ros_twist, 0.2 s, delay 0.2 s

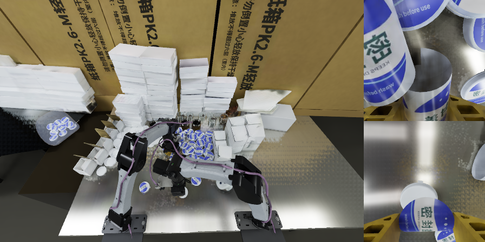R 140 55 68, 0 2 -100, 100 6 0, 48. L 339 87 29, -21 -14 -97, -30 -93 20, 33. Camera -95 18 826, 66 1 -75, -2 -100 -3

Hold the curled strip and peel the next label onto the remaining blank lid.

right_twist: {linear: {x: 0.002, y: 0.000, z: -0.001}, angular: {x: 0.00, y: -0.03, z: 0.00}}
right_gripper: {position: 0.042}
left_twist: {linear: {x: 0.000, y: 0.000, z: 0.000}, angular: {x: 0.00, y: 0.00, z: 0.00}}
left_gripper: {position: 0.027}
